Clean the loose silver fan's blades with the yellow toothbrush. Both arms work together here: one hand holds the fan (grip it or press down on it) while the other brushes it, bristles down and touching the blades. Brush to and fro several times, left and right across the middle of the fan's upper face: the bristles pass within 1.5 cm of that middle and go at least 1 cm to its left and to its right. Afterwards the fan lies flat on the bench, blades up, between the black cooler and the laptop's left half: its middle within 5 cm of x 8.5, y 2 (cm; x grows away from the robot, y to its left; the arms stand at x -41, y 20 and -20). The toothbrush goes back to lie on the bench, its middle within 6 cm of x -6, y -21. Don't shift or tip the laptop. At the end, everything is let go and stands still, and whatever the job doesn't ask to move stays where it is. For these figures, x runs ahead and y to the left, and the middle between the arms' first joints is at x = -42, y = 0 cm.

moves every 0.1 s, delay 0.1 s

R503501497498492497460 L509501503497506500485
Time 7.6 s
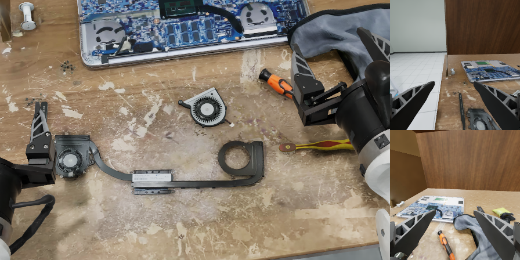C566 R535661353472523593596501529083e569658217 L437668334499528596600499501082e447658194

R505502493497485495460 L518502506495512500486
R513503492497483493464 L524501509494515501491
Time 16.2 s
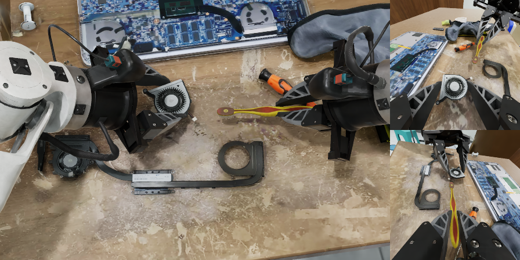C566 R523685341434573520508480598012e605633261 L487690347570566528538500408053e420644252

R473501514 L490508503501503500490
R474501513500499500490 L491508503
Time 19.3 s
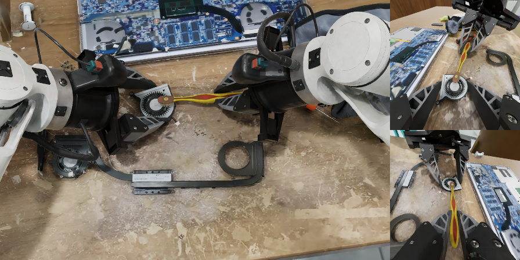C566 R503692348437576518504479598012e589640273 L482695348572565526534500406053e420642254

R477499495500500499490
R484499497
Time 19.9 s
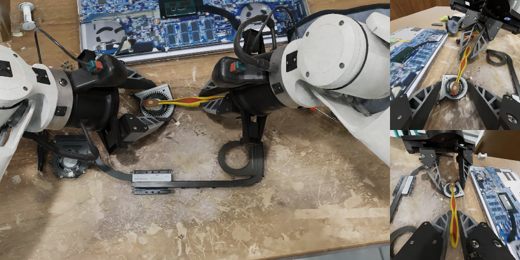C566 R500692347439577518503479598012e587640274 L482695348572565526534500406053e420642254

R511500502500500498490
R495500499
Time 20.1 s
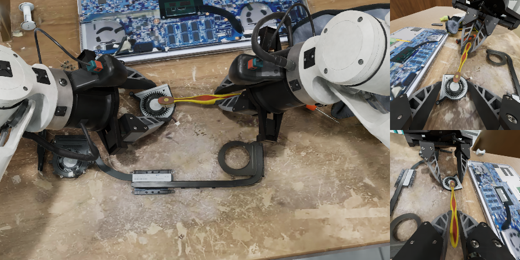C566 R505692348440578518503479598012e589639274 L482695348572565526534500406053e420642254

R480500496
R474500495500500499490
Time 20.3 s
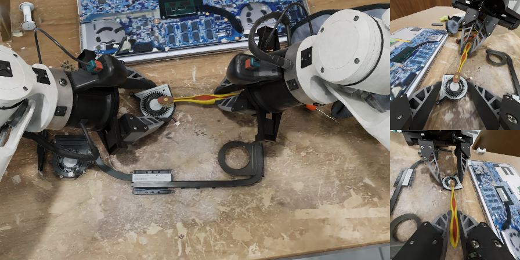C566 R502692348441578518503480598012e588640275 L482695348572565526534500406053e420642254

R478500496
R484499497500500498490
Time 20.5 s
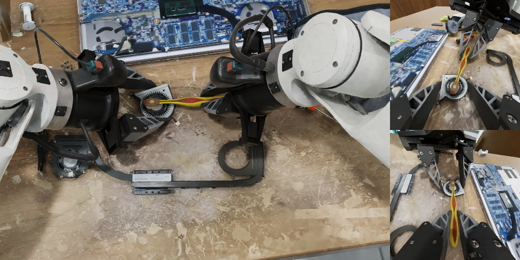C566 R497692347441579518503480598012e585641276 L482695348572565526534500406053e420642254

R504499501
R518499503
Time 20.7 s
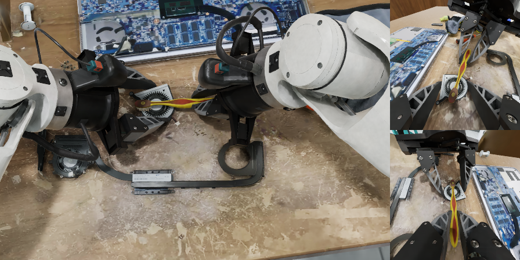C566 R496692346442580518503480598012e585641276 L482695348572565526534500406053e420642254

R529501506500501499490
R529501505500501498490
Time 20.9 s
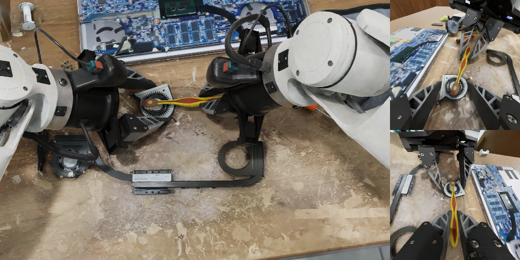C566 R500692347443580518503479598012e587640275 L482695348572565526534500406053e420642254

R512500502
R495500499
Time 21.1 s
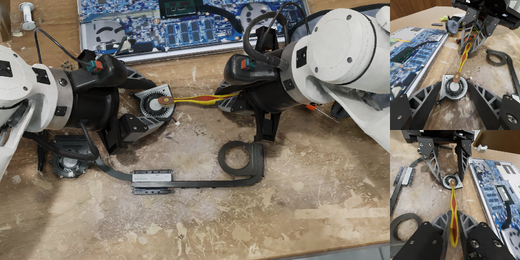C566 R505692348444581519503479598012e589639275 L482695348572565526534500406053e420642254

R480500496500500499490
R474500495500500498490
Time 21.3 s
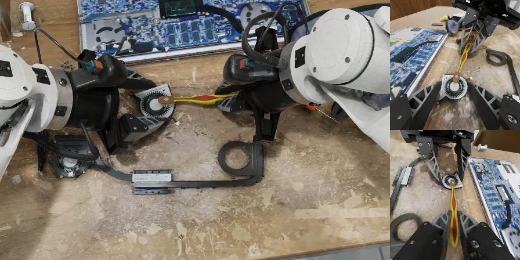C566 R503692348444581519504480598012e588639275 L482695348572565526534500406053e420642254

R477499496
R484499497500500499490
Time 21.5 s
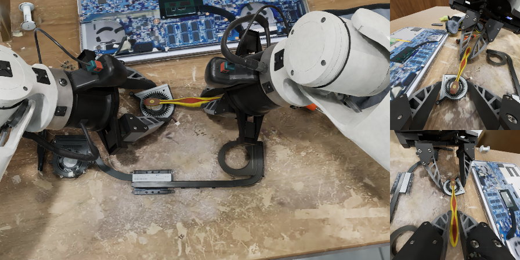C566 R498692347445582519503480598012e585640276 L482695348572565526534500406053e420642254

R504500501
R519500503500501499490
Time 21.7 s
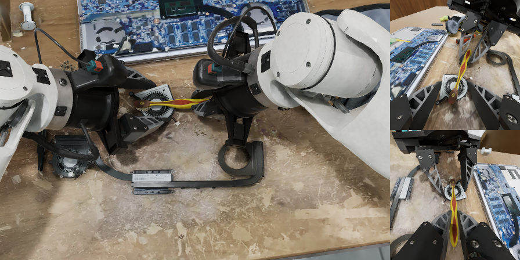C566 R496692346446582519503480598012e584640277 L482695348572565526534500406053e420642254

R529500505
R528500505500501498490
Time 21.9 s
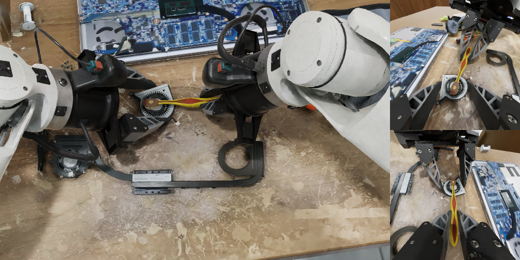C566 R500692347447582519504480598012e586639276 L482695348572565526534500406053e420642254

R511500502
R495500499
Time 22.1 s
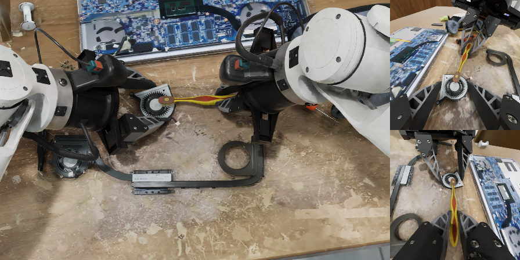C566 R505692348448583519504480598012e588639276 L482695348572565526534500406053e420642254

R480500496500500499490
R474500495
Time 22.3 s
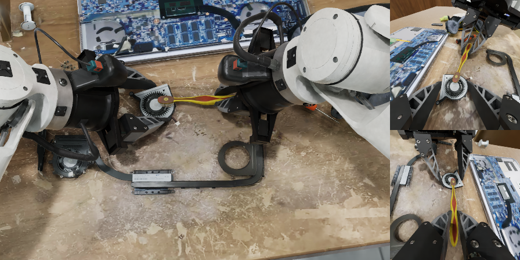C566 R502692347449584520504480598012e586639276 L482695348572565526534500406053e420642254

R477499496500499499490
R485499498500500498490
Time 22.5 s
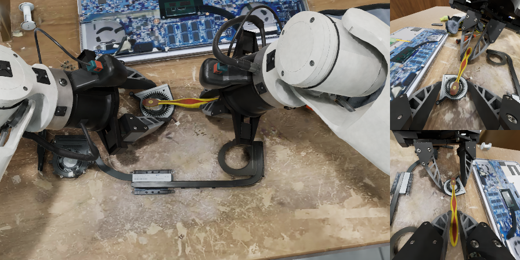C566 R498692346449584519504480598012e584640277 L482695348572565526534500406053e420642254

R504500502
R519500503
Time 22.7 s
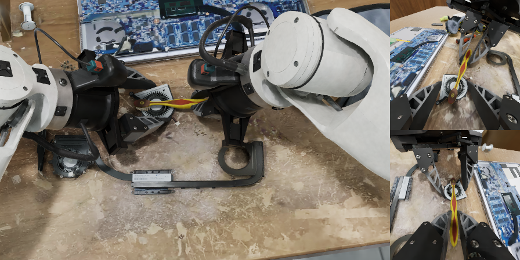C566 R496692346450584519503480598012e583640278 L482695348572565526534500406053e420642254

R530500505500501498490
R529500505
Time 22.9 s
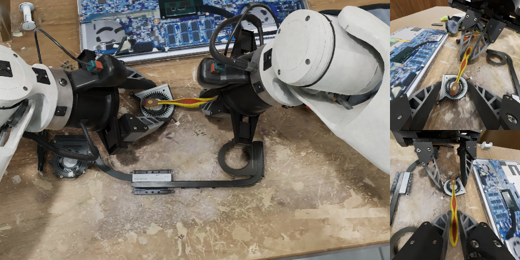C566 R502692347451585520503480598012e586639277 L482695348572565526534500406053e420642254

R511500502
R495501499500501498490
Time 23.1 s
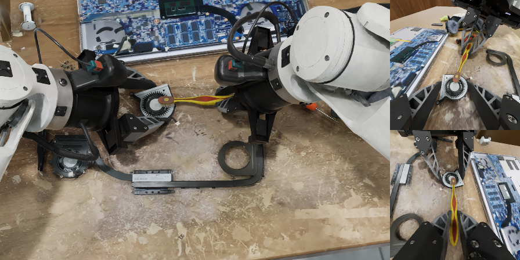C566 R505692348451585520503479598012e587638277 L482695348572565526534500406053e420642254

R480501496
R473500494
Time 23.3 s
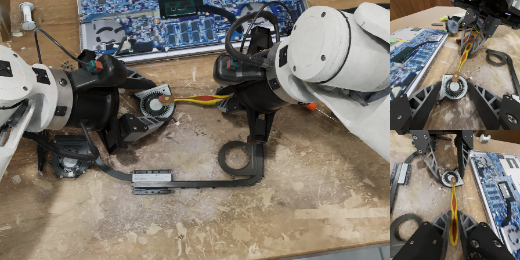C566 R503692348453586520504480598012e586638278 L482695348572565526534500406053e420642254

R478499496500500499490
R485500498
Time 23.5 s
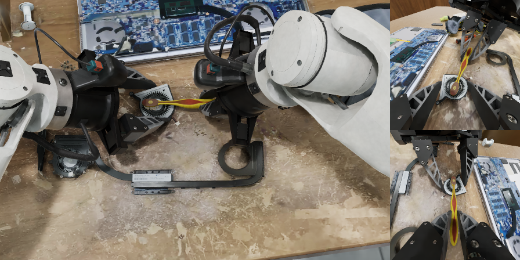C566 R498692346453586520504480598012e583639279 L482695348572565526534500406053e420642254

R504500502500500498490
R520500504
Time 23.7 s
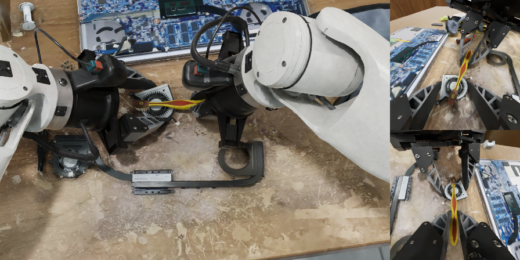C566 R496692346454586520504480598012e582639279 L482695348572565526534500406053e420642254

R529500506e514497493
R526500505500501499490e512499492
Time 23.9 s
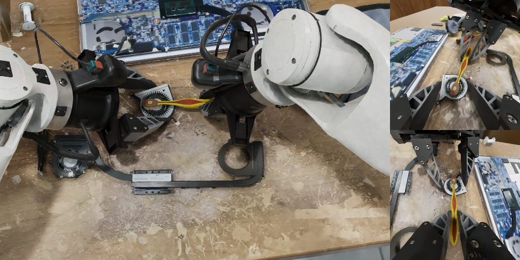C566 R500692347455587520503480598012e584638279 L482695348572565526534500406053e420642254

R517500502
R511495502
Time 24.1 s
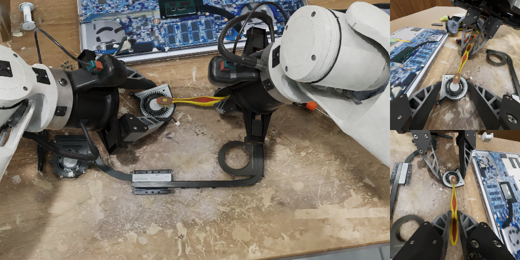C566 R504692347455587520503480598012e586638278 L482695348572565526534500406053e420642254

R507490501
R510485500
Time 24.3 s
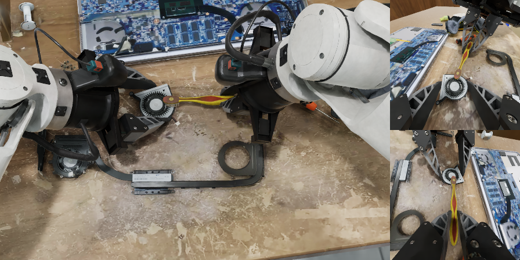C566 R506692347455587519503480598012e587638277 L482695348572565526534500406053e420642254

R514482500
R511488501
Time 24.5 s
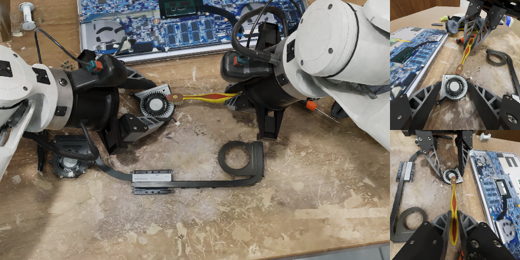C566 R508689347455587519503480598012e589637277 L482695348572565526534500406053e420642254

R504495501
hold
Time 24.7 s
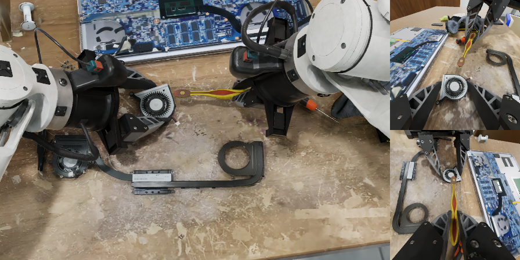C566 R510687347455587520503480598012e591636277 L482695348572565526534500406053e420642254

hold
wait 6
R512496495500502500490 L499501500500501501514
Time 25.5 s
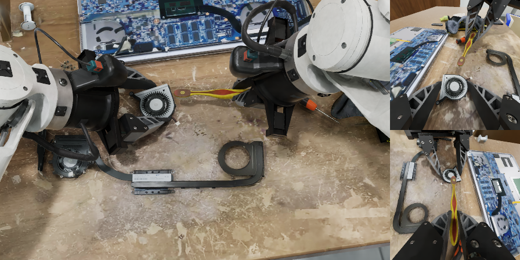C566 R510687347455587520504480598012e591636277 L482695348572565526534500406053e420642254

R524493489500505501490 L499501500500501501514
R531494484501505501490 L499501500500500501512
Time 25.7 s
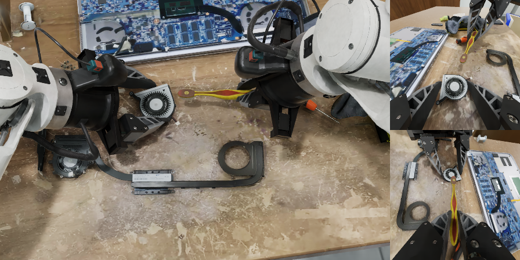C566 R515685346455587521507480598012e595635274 L482695348571565526533501406063e420642255

R530496480500504501490
R521498485500503500490
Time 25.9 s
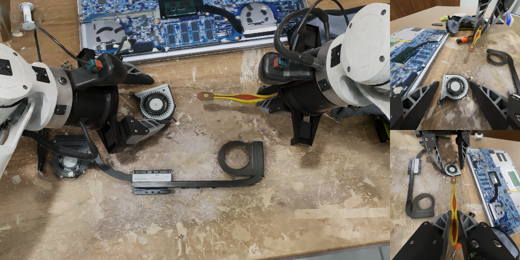C566 R519684343455587523509479597012e599634270 L482695348571565526533501406065e420642255

R520499485500504500490 L500494499
R524499480500504501490 L499488498
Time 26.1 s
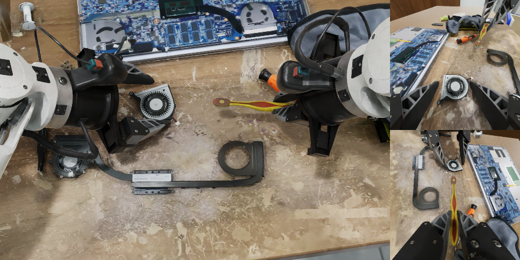C566 R523683340456586524512479597012e603632266 L482695348571566525533500406065e420642255

R521500484500503500490 L499487500
R520503483500503500490 L494479500
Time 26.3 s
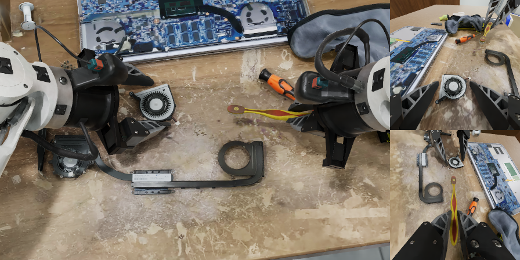C566 R528683336456586525515479597012e607631261 L482694347571566525533500406065e419642254

R524503479500504501490 L490470499
R521504482 L491473501
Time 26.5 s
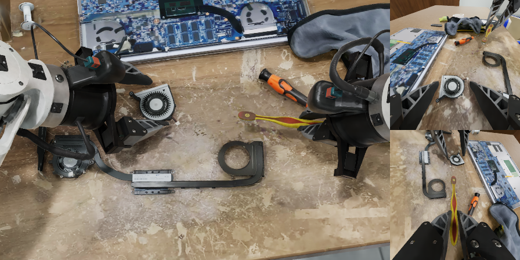C566 R532683333456586527518479596012e610629257 L481690346571566524533499406065e417641254

R520508482500503500490 L488476499
R521509481500504501490 L482479496
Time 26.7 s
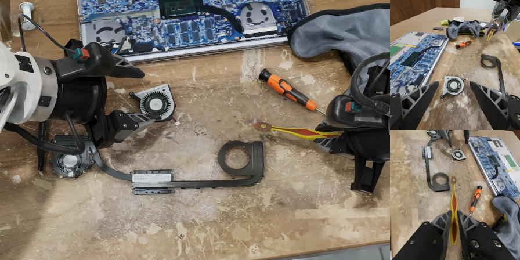C566 R537684330457586528520479596012e614626252 L479686346571566525533500406065e415640253

R519510482499503501490 L482481498
R513512487500502500490 L493489499
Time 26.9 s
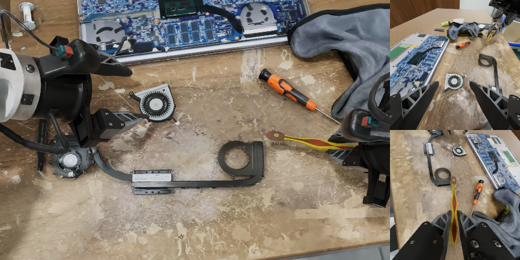C566 R541685326457585529522479595012e616623247 L475682345571566525533500406065e413639252

R510514490500502500490 L499494501
R508514490 L500496501
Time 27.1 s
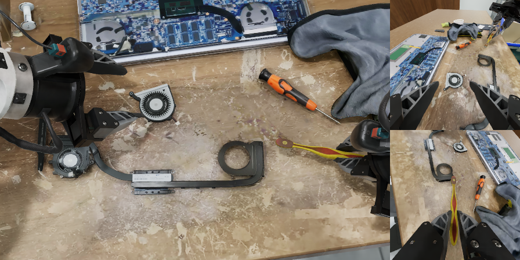C566 R543687324457585530524479595012e617622244 L474681345571566525533500406065e412638251

R507511493499502500490 L500496501
R506509495 L500496501
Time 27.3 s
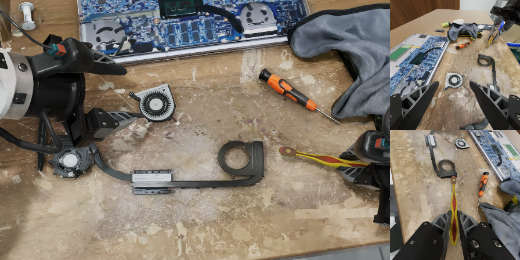C566 R544690323457585530525479595012e618621242 L474681345571566525533500406065e412638251

R505508496500502501490 L500496501
R503506497 L499496502
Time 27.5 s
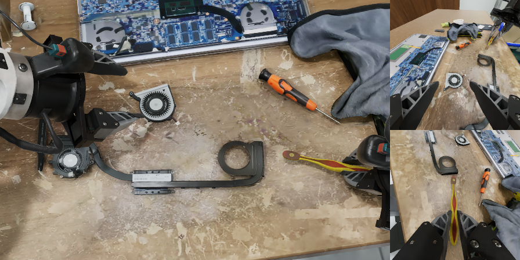C566 R545691322457585530526479594012e618621241 L474681345571566525533500406065e412638251

R502507497 L499497502
R501507499 L499497501
